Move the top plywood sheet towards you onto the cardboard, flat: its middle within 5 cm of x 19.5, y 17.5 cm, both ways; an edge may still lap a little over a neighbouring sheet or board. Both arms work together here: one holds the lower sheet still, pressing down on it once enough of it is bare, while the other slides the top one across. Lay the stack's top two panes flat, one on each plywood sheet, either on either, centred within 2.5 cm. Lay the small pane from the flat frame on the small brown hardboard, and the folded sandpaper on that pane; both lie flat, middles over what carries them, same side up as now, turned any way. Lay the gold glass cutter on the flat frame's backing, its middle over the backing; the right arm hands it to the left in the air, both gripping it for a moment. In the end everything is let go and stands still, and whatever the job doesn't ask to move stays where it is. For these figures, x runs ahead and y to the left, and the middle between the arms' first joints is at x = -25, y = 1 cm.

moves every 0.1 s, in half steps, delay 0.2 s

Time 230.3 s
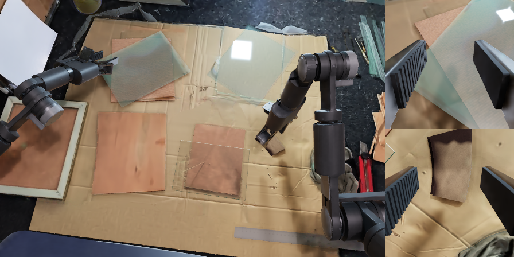C564 R553738355499600501577500564059e574694287 L433730420535560572590500457045e356702296

R501528496498502500500
R501530496
R500518498e513504494
R500512498e514502498
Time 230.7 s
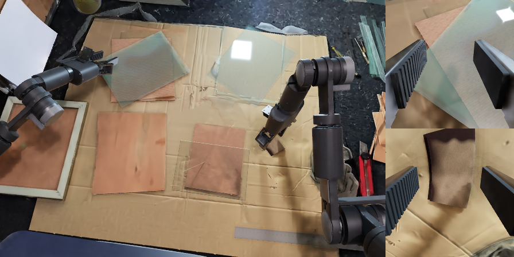C564 R553743354499600501577500564059e574695285 L433730420535560572590500457045e356702296

R504512501
R502514500
R500514498
R500506498500500500491
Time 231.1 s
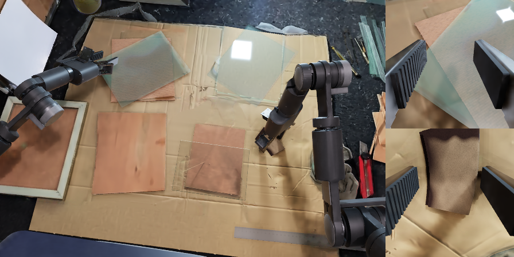C564 R554746354499600501577500564059e575696285 L433730420535560572590500457045e356702296

R500498498500500500490
R500496498500502500482
R502496498500502498488
R504496497500504498494
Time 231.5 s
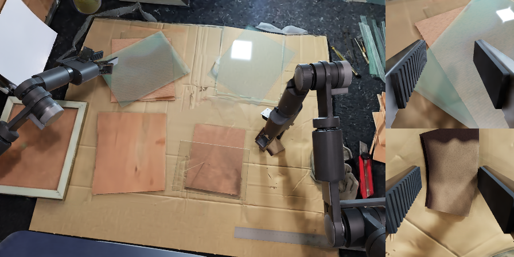C564 R553746355499600501577500564051e575696284 L433730420535560572590500457045e356702296

R506496499
R500486500
R500476500
R498470502
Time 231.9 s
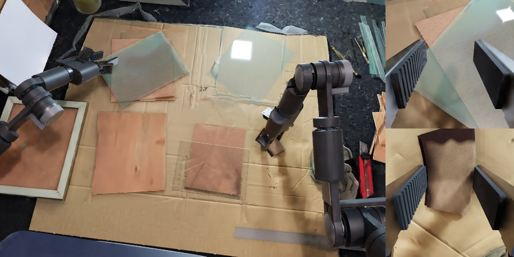C564 R554745354500600501577500563044e575696285 L433730420535560572590500457045e356702296

R500470502
R500470502e510488515
R498480502e512490511
R503480504
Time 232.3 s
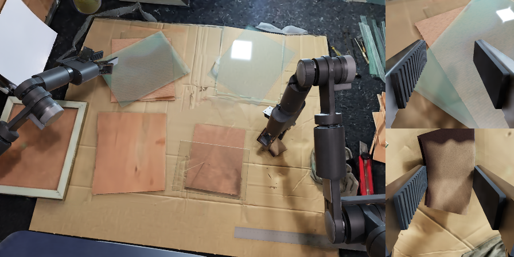C564 R554741353500600500577500563044e575695286 L433730420535560572590500457045e356702296

R500474502
R500470502
R500478502
R501490504
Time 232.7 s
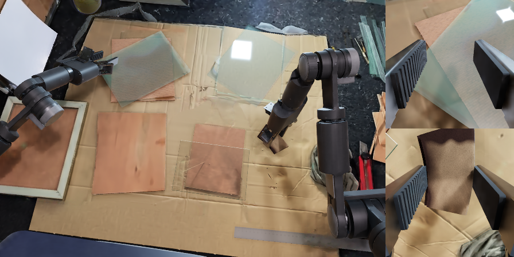C564 R554736353500600500577500563044e577693288 L433730420535560572590500457045e356702296

hold
hold
hold
R487502496e496500499
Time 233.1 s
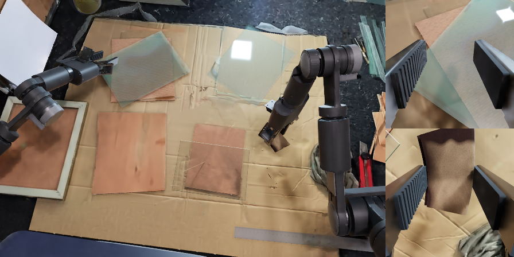C564 R554734353500600500577500563044e576692289 L433730420535560572590500457045e356702296

R454508486500502500500e483502496
R411514472498506500500e466504490
R381518456498506500500e454506486
R365520446500506500500e449506483
R366518438500506500500e449506481
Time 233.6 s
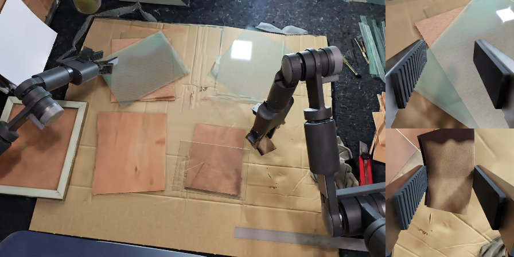C564 R542735350500600500580500559044e572692289 L433730420535560572590500457045e356702296

R380512438500506500500e453504482
R406508446500504500500e462502487
R443504465e479502491
R476502485e491502495
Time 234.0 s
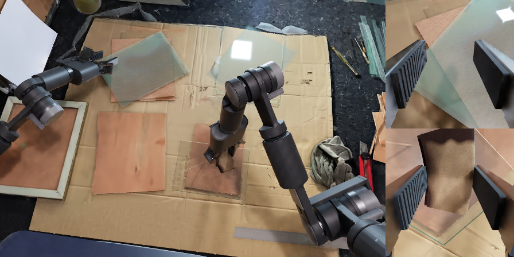C564 R518738339500600500584500554044e563693286 L433730420535560572590500457045e356702296

R494500497
hold
hold
hold
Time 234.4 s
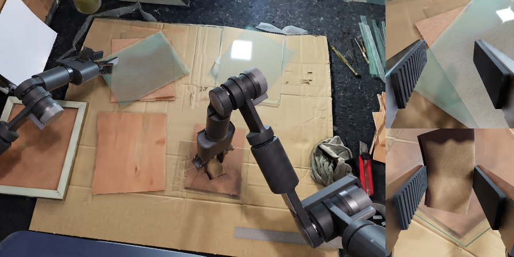C564 R510738335500600500584500554044e560693285 L433730420535560572590500457045e356702296

R500514500
R500526500
R500520498
R502514498e521500505
R502514500e523500507
R506510499502500500510
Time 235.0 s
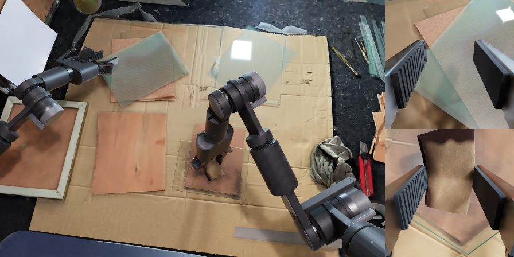C564 R510742334499600500584501554044e561694284 L433730420535560572590500457045e356702296

R502502500500502500511
R500500500500500500509
hold
hold
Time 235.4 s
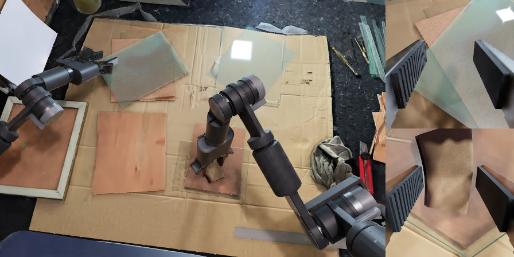C564 R510744334499600500584501554052e563694284 L433730420535560572590500457045e356702296

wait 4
R500490500
R500480500
R500476502
R500476502e511484521
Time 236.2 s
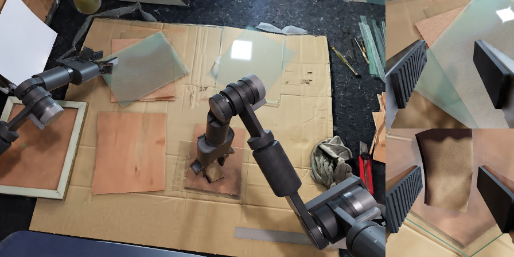C564 R510743334500600500584500554053e563694284 L433730420535560572590500457045e356702296

R500476502500500500494e513482522
R503476504500500498494
R500476502500500500488
R500476502500500500493
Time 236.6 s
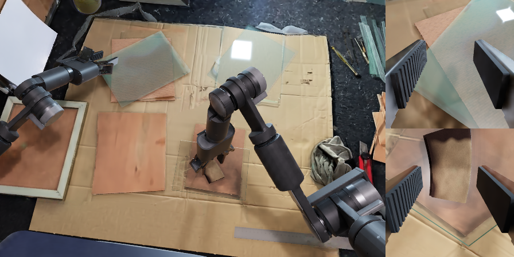C564 R510738334499600500584501554050e564691288 L433730420535560572590500457045e356702296

R500476502502500500489e509484519
R498476502502500500494e513482520
R503486504
R502496502
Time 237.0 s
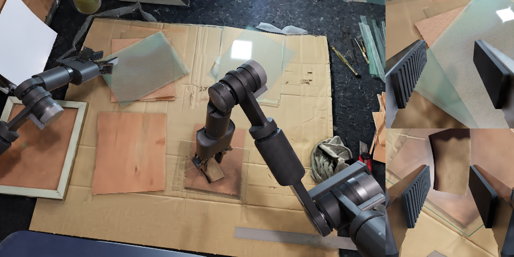C564 R510733333499600500584501554035e564689290 L433730420535560572590500457045e356702296

R500500502
R500500500
hold
R503500506e502500502
R505500524501502504500e505498503
R512498545499502508500e507496505
R523498563500502512500e511494509
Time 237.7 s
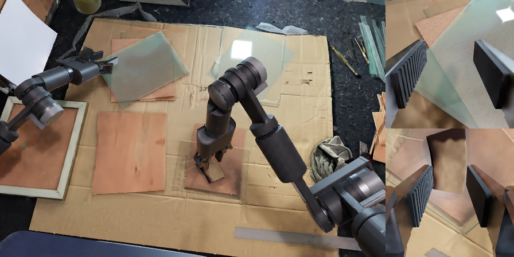C564 R510732335499600500584501554033e565687292 L433730420535560572590500457045e356702296

R534498584502504514500e516492512
R550498600504504516500e518490516
R564496612506504517500e523488517
R579496622509506519500e527486519
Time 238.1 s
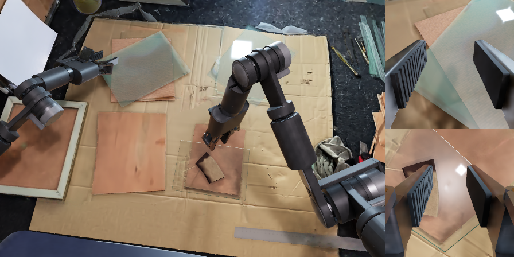C564 R515731350490599501584508554033e568686294 L433730420535560572590500457045e356702296

R596496626511506521500e529484520
R614498626515506518500e533482520
R630500621517508518500e537480521
R641502616519508518500e539480521
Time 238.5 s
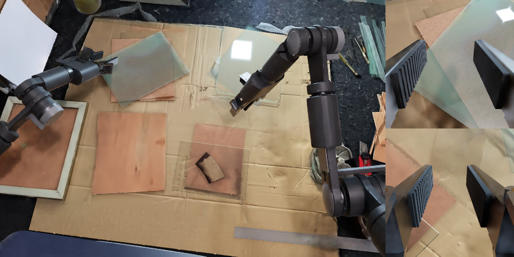C564 R533731377476597510583515554033e573682298 L433730420535560572590500457045e356702296

R652504604520508515500e541478521
R654504594524508515500e543478518
R654506578524510513500e545478516
R652508566523510509500e544476514
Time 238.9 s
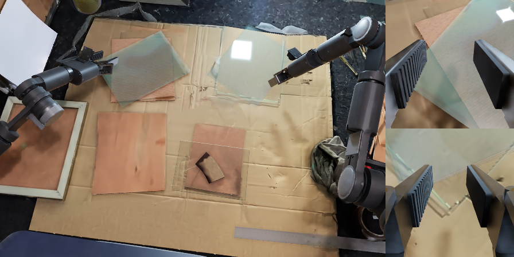C564 R559732399467591524583517553033e580678302 L433730420535560572590500457045e356702296

R645506555525508507500e544476514
R633506544523508505500e544476510
R622508536521508503500e544476510
R605506526521506503500e539480507
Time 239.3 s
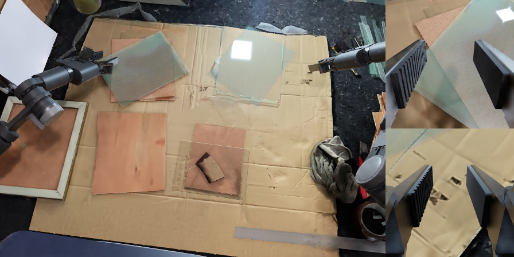C564 R595734415463582544585510552033e590673305 L433730420535560572590500457045e356702296

R590504520518506502500e533484504
R575502516516506502500e529484504
R556500512512504500500e523488503
R542500508508504501500e518490502
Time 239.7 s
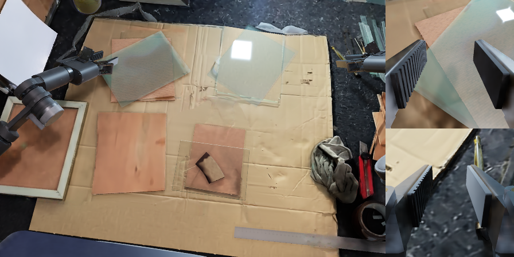C564 R616735421465574557587502550033e598669307 L433730420535560572590500457045e356702296

R525500505e510496501
R508498501e502500500
hold
hold
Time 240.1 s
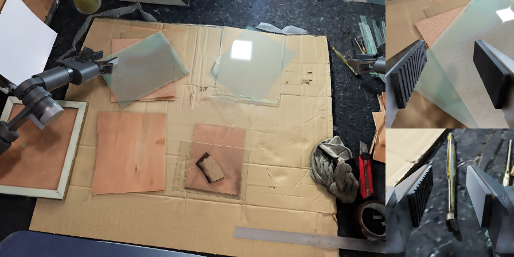C564 R624736422466571562588500548033e602667307 L433730420535560572590500457045e356702296

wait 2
R497510508502500500495
R492518515502500500495
R490520514
R495510509
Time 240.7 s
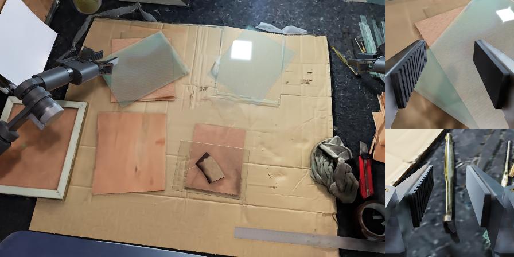C564 R624736423466571562588499548032e602667307 L433730420535560572590500457045e356702296

R495510509500498500495
R494516515500498500495
R492518515
R497508510
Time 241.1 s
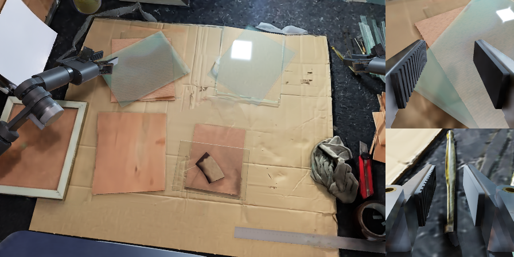C564 R622741426466571562587499549025e606664307 L433730420535560572590500457045e356702296

R501506504
R498512502
R498514502
R500514502e526480496
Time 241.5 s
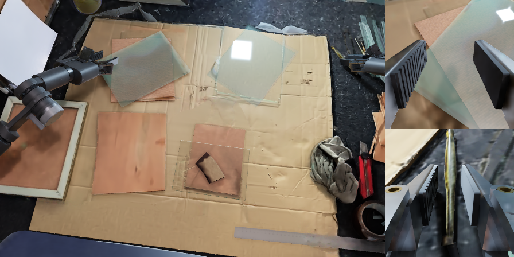C564 R621744428466571562587500549023e612658308 L433730420535560572590500457045e356702296

R500506502498498500477
R502502500498498500477
R501498504500500502488
R500500502500498502491
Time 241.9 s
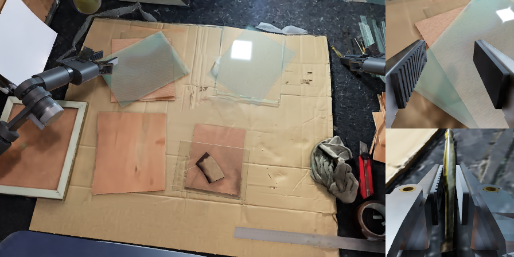C564 R621744429466570562587499549011e616654307 L433730420535560572590500457045e356702296

R500500500498498500491
R500500502498500500491
hold
hold
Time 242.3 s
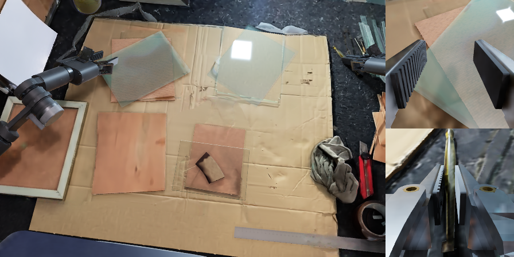C564 R622744429467571563588499548010e617654307 L433730420535560572590500457045e356702296

R500490500
R500478500
R502482502
R504480501
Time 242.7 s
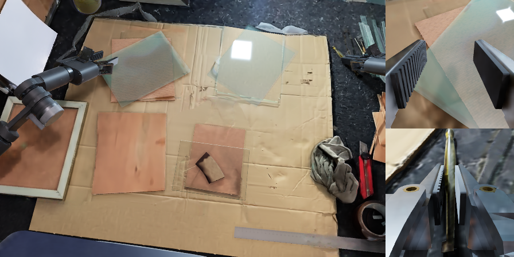C564 R621744429466571562587499549010e617653307 L433730420535560572590500457045e356702296

R502474500e549444491
R502466498e531454494
R507472495
R502476502
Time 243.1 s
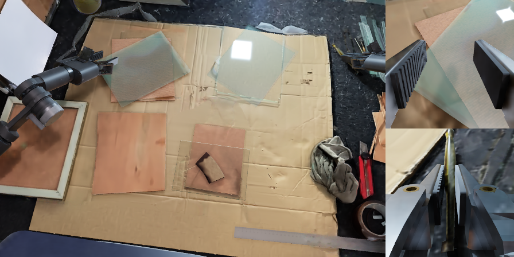C564 R620740428466571562587500549010e624645306 L433730420535560572590500457045e356702296

R501474504
R500472502
R501466504
R501466504
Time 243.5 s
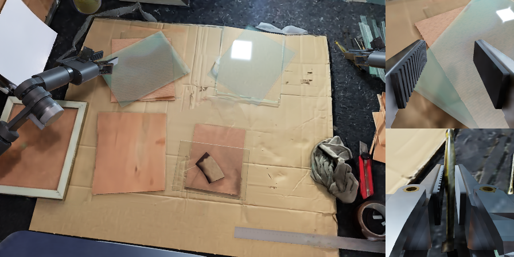C564 R621736428466571561587500549010e627639306 L433730420535560572590500457045e356702296

R501476504
R500488502
R498494502
R500496502
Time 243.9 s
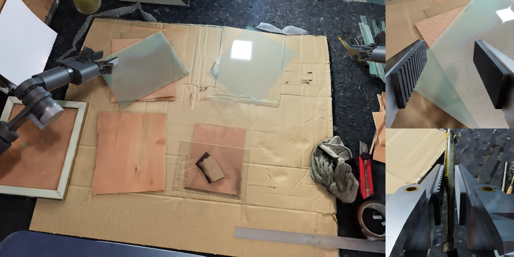C564 R621731428466571562587500549010e630635305 L433730420535560572590500457045e356702296

R498496502
R498496502
R500496502
hold
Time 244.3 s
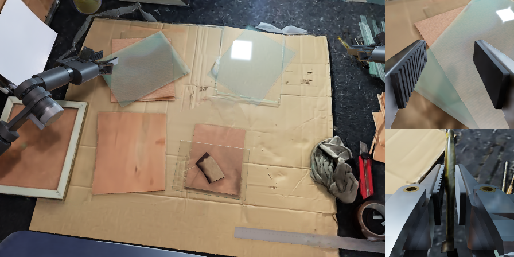C564 R621731428466571561587499549010e630634305 L433730420535560572590500457045e356702296

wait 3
R489500495
R478498489
R474496487500498502491
R474496487
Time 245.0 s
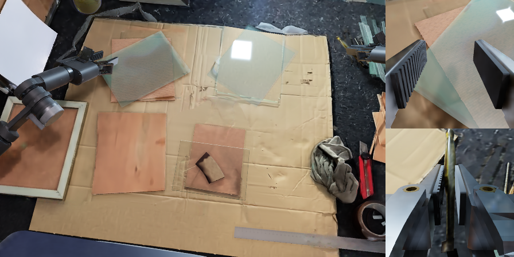C564 R619731428466571562587500549010e631633304 L433730420535560572590500457045e356702296

R476496487
R474496487500498500491
R476494487
R476496487500498500491
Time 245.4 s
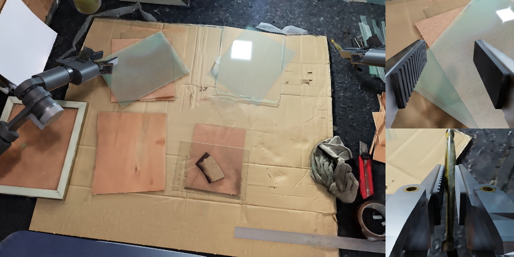C564 R614730425465571561587500549010e634629303 L433730420535560572590500457045e356702296

R476496487
R476496487
R474496487500498500491
R474496487
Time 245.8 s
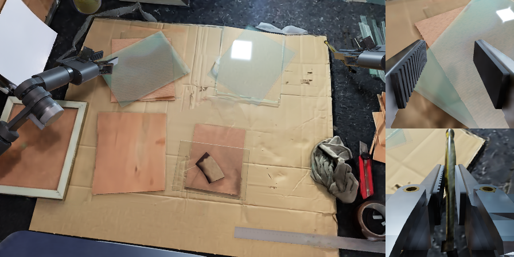C564 R609730423465571561587500550010e636626301 L433730420535560572590500457045e356702296

R476496487
R474496487500498500491
R474496487
R476498487500498500491
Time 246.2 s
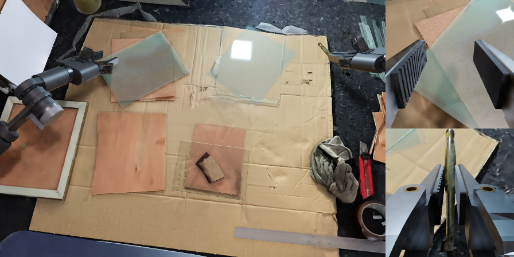C564 R603729420464571561586500551010e638623300 L433730420535560572590500457045e356702296

R487498492
R485498492
R479498491
R474496487500496500491
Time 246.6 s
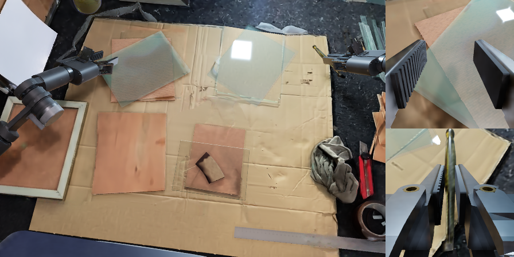C564 R599729418464571560586500552010e639622299 L433730420535560572590500457045e356702296

R474496487
R476496489
R474496487
R474498487
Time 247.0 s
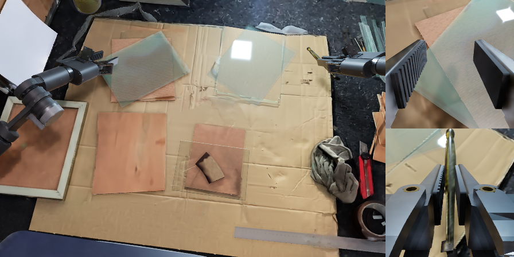C564 R595729416463571560585500553010e639621299 L433730420535560572590500457045e356702296

R474496487
R474496487500498500491
R474496487
R474496487500498500491
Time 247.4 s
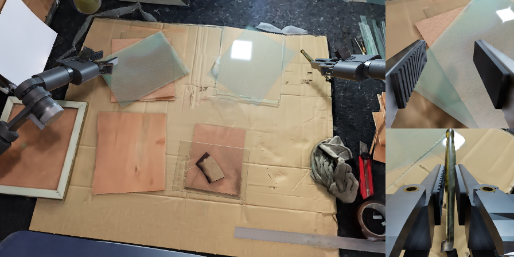C564 R589728412463571559585500553010e640619298 L433730420535560572590500457045e356702296

R474498487
R476498487500498500491
R474498487
R474496487
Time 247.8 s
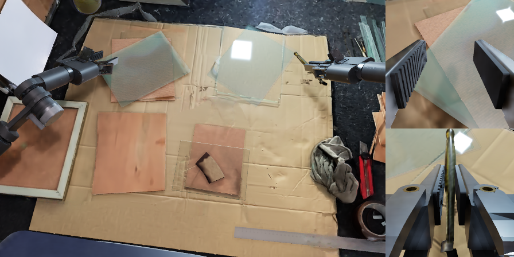C564 R583728410462571559584500554010e640618298 L433730420535560572590500457045e356702296

R474496487500498500491
R474496487
R474498487502498500491
R474498485
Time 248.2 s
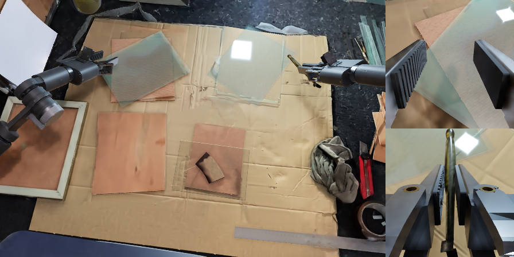C564 R578727407462572558584500555010e641618298 L433730420535560572590500457045e356702296

R474500485
R474498487498498500491
R474498487
R474496487
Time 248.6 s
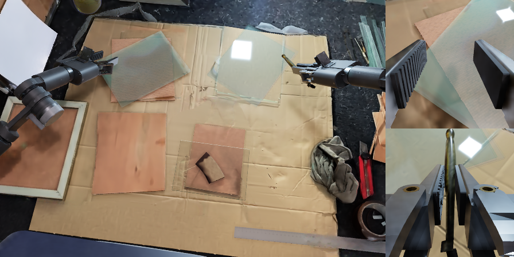C564 R573726405461571559583499555010e641618297 L433730420535560572590500457045e356702296

R472496488500498500491
R472496488
R474496487500498500491
R474498487
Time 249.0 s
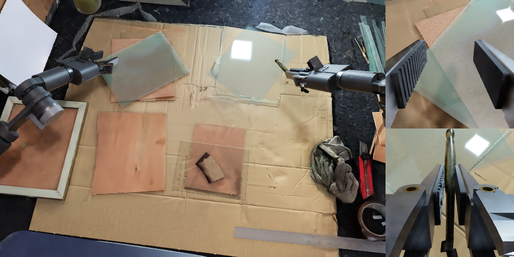C564 R568726402461572558583500556010e640617298 L433730420535560572590500457045e356702296

R474498487
R472498486500498502491
R472498486
R474500487
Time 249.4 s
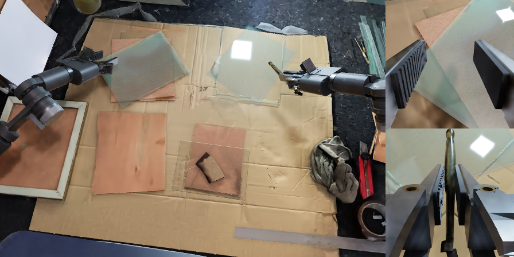C564 R563725400460571558582499557010e640617298 L433730420535560572590500457045e356702296

R474500487500498500491
R485500492
R485498492
R478498489
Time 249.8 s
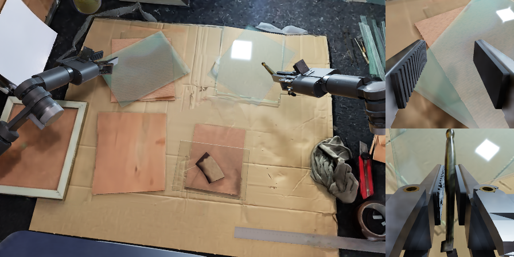C564 R558724398460571558582499558010e639617299 L433730420535560572590500457045e356702296

R472498486500498500491
R472498486
R474498485
R472498486500496500491
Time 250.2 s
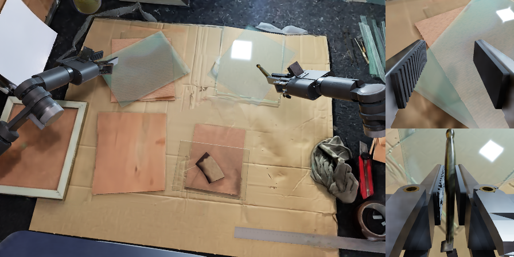C564 R553723396459571558581499558010e638618300 L433730420535560572590500457045e356702296

R472498488
R474498487
R474498485
R474498487
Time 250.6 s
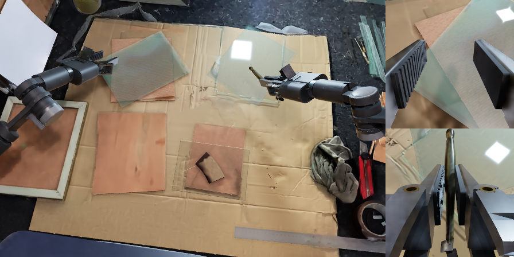C564 R548723393459571557581499559010e637618301 L433730420535560572590500457045e356702296

R472498488
R472498486500498500491
R472498486
R474498487500498500491
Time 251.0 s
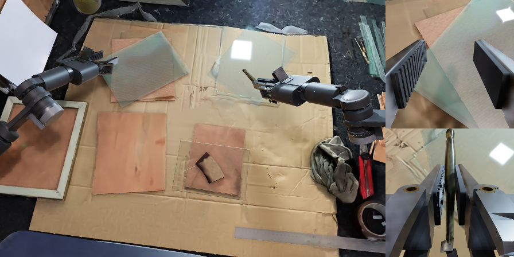C564 R543722391459571557580499560010e635618302 L433730420535560572590500457045e356702296

R472498486
R472496488
R483498492
R484500490500496500491
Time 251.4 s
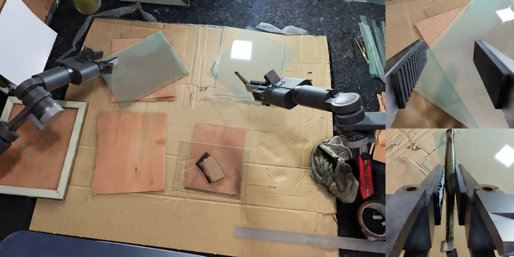C564 R537722388458571557580499560010e633618303 L433730420535560572590500457045e356702296

R478498489e487490508
R474498487e483490510
R474498487
R472496488
